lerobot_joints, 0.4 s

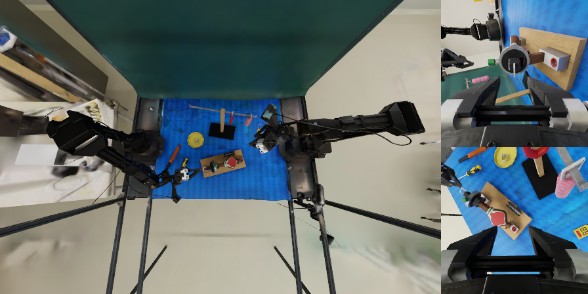R joints 5 -30 36 -5 49 46, -11 -147 249, 3 58 -81, 78 -52 -35, 51. L joints -53 3 50 -86 -61 134, -152 121 144, 25 -91 -34, -3 35 -94, 40. Camera -158 7 802, 20 0 -98, 1 -100 0
{"right_j1.pos": 5.2, "right_j2.pos": -30.3, "right_j3.pos": 36.4, "right_j4.pos": -5.2, "right_j5.pos": 48.5, "right_j6.pos": 45.9, "right_grip.pos": 82, "left_j1.pos": -53.0, "left_j2.pos": 2.8, "left_j3.pos": 49.5, "left_j4.pos": -86.1, "left_j5.pos": -60.9, "left_j6.pos": 133.9, "left_grip.pos": 64}

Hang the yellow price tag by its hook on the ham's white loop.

{"right_j1.pos": -0.7, "right_j2.pos": -30.3, "right_j3.pos": 43.4, "right_j4.pos": -9.7, "right_j5.pos": 57.6, "right_j6.pos": 70.7, "right_grip.pos": 84, "left_j1.pos": -52.9, "left_j2.pos": 2.8, "left_j3.pos": 49.5, "left_j4.pos": -86.1, "left_j5.pos": -60.9, "left_j6.pos": 134.0, "left_grip.pos": 66}
